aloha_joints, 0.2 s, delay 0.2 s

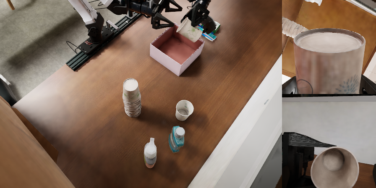R joints 33 66 27 41 16 -1, 346 -86 287, 96 27 0, 27 -96 2, 92. L joints -23 111 62 46 53 -114, 406 -69 250, 24 -97 -2, 42 9 90, 65. Camera 665 -661 871, -30 35 -89, 76 65 0
[-0.399, 1.936, 1.089, 0.811, 0.929, -1.981, 0.68, 0.575, 1.159, 0.472, 0.712, 0.285, -0.023, 0.96]

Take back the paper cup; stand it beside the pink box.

[-0.399, 1.939, 1.088, 0.817, 0.930, -2.011, 0.62, 0.552, 1.283, 0.500, 0.764, 0.292, -0.001, 0.96]
